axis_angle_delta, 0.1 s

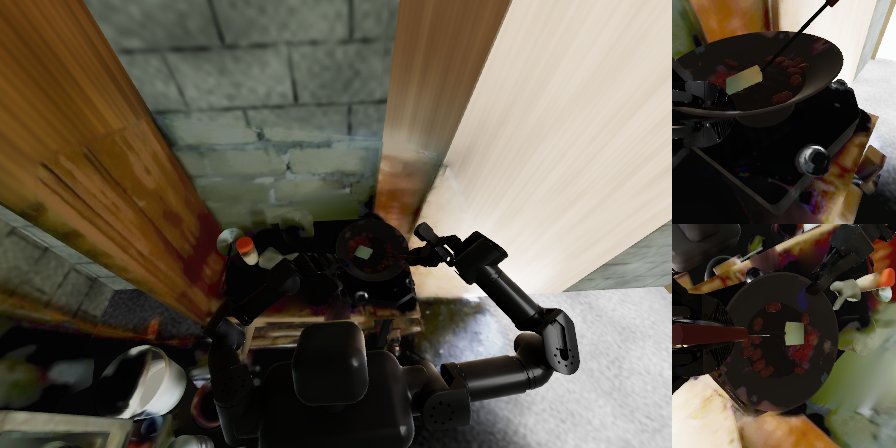R 433 -323 300, 40 43 -81, 78 -63 5, 17. L 488 -82 194, 35 -62 -70, -34 62 -71, 6. Camera -65 -17 1179, 62 -4 -78, -10 -99 -3

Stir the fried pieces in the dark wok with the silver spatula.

right position: -0.1 -0.8 -1.5; rotation: 0.88 -0.47 0.03 2.4; gripper: 0.0
left position: 0.0 0.0 0.0; rotation: 0.11 -0.69 0.71 0.1; gripper: 0.0
